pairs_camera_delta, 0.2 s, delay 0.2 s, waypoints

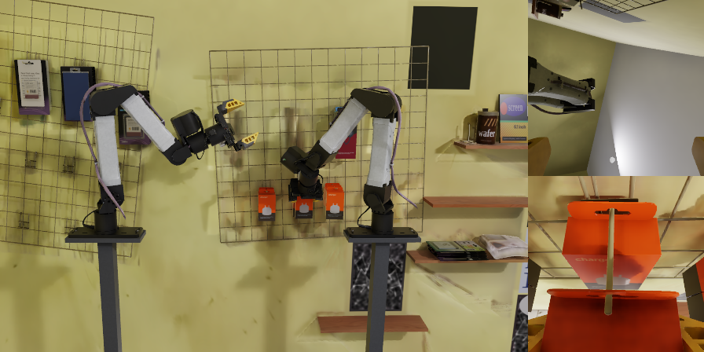R 137 77 1683, -3 49 87, 100 -2 4, 55. L -49 -169 1493, 90 -42 13, -43 -90 4, 93. Camera 667, 1 -98 -21

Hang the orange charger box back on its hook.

R: position x=-2 y=-1 z=+11 rotation rx=+0.4 ry=+0.1 rz=-0.4 grip=-10 | L: position x=+0 y=+0 z=+0 rotation rx=-0.3 ry=+0.2 rz=+0.1 grip=+1
